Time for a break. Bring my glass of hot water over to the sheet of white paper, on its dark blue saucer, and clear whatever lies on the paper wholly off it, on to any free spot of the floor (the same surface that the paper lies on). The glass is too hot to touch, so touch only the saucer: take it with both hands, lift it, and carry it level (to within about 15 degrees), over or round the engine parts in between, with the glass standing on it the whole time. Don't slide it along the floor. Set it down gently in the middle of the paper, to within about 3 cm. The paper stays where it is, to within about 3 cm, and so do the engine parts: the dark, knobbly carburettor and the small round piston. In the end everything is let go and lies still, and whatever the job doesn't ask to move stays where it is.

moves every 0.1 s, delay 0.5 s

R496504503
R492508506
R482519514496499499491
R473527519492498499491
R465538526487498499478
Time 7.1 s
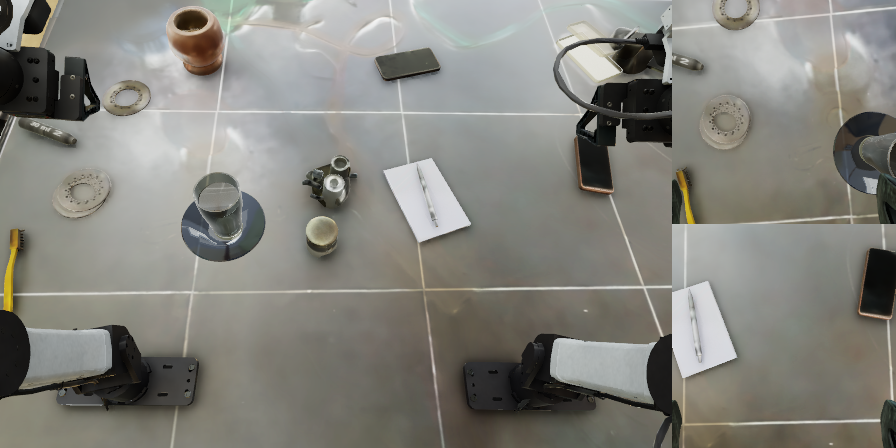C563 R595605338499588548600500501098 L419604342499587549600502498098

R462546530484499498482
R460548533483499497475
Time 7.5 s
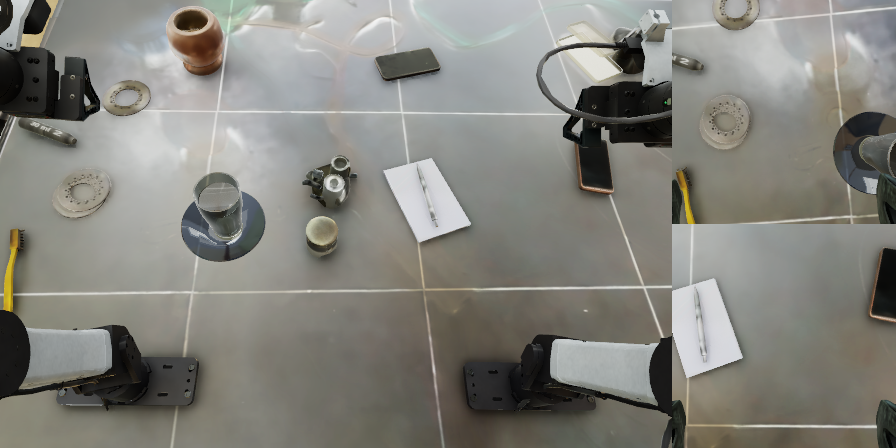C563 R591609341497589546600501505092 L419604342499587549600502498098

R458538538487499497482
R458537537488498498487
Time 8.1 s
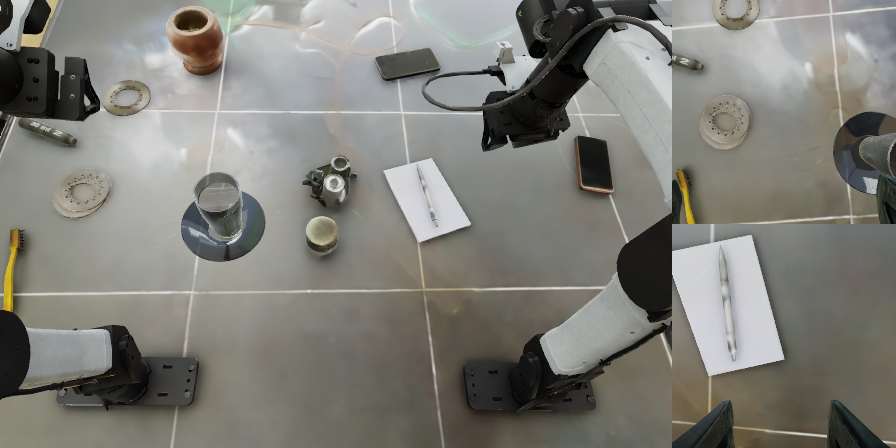C563 R569636355497599513599501515043 L419604342499587549600502498098

R490520501
R496514497
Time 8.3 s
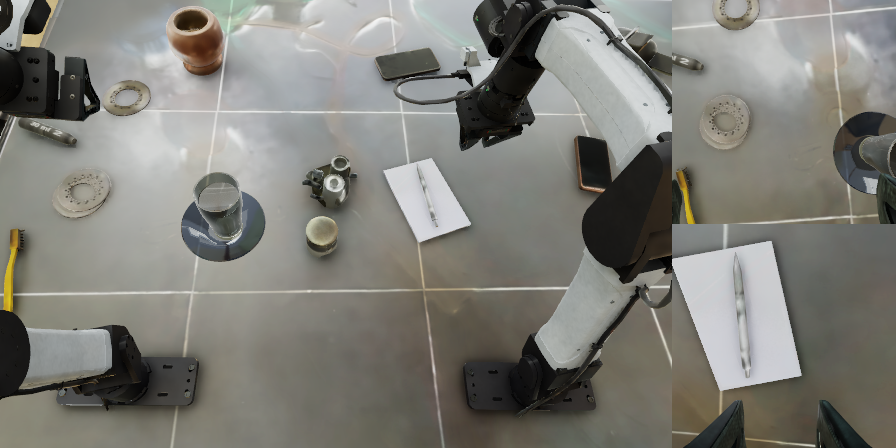C563 R562643360499600504599500517035 L419604342499587549600502498098

R497506497
R496500501
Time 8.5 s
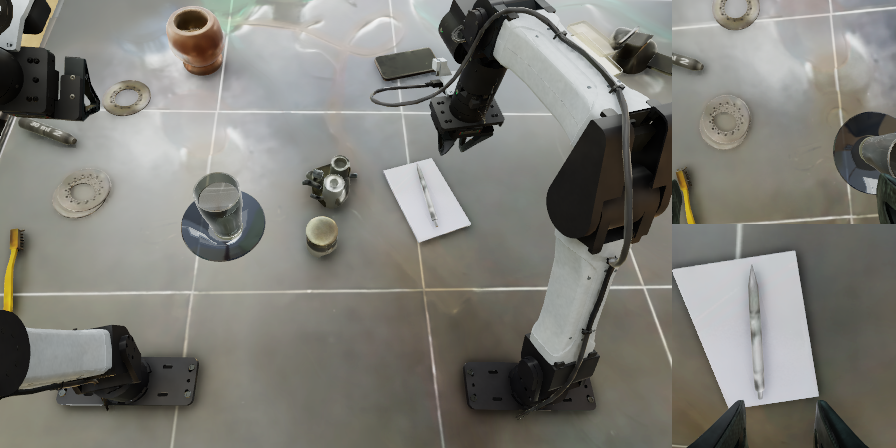C563 R556652364501600498598500519034 L419604342499587549600502498098

R496500501
R496499501
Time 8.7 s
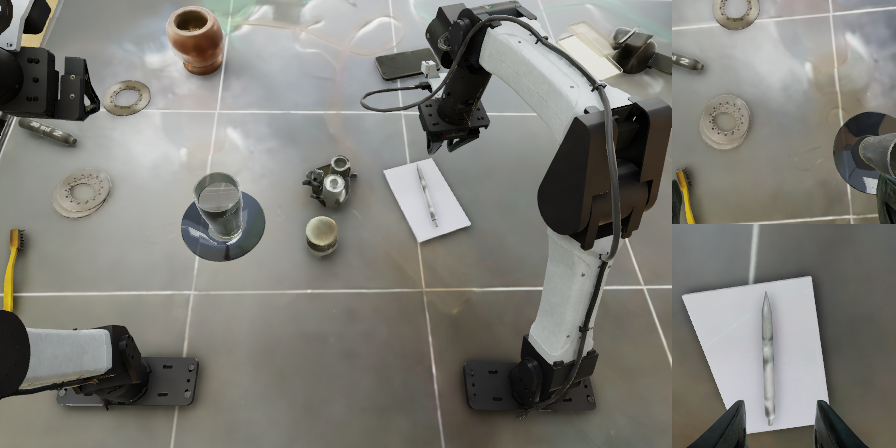C563 R554656366500600500598500519034 L419604342499587549600502498098

R496499501
R496499501
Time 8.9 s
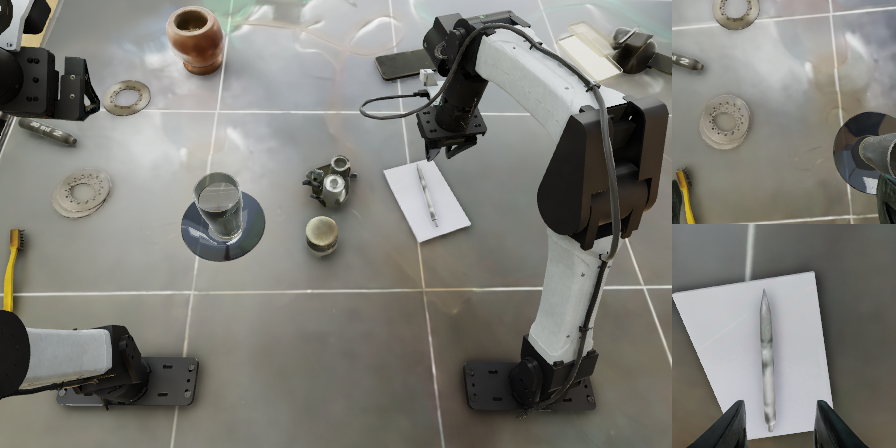C563 R554659365500600498598500518034 L419604342499587549600502498098

R497499500
hold
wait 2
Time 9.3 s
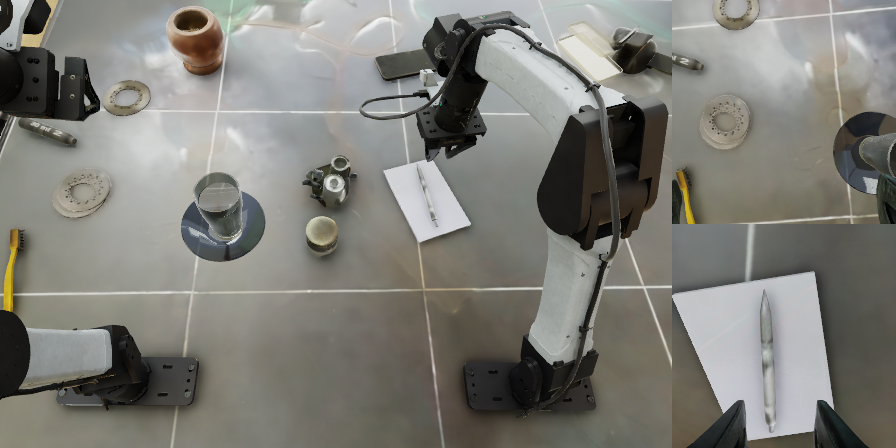C563 R554659365500600498598500518034 L419604342499587549600502498098

hold
R500504498
